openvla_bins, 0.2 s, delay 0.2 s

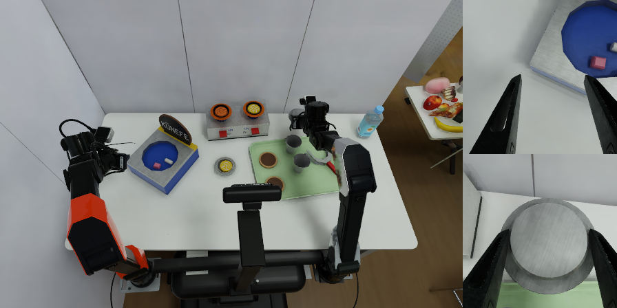R 273 -149 1090, -10 -45 89, 99 -9 7, 65. L -364 9 889, 7 -21 97, 99 10 -5, 53. Camera 955, 1 -53 -85

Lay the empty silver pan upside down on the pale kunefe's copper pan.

112 128 121 129 123 121 117 128 128 128 128 128 128 147
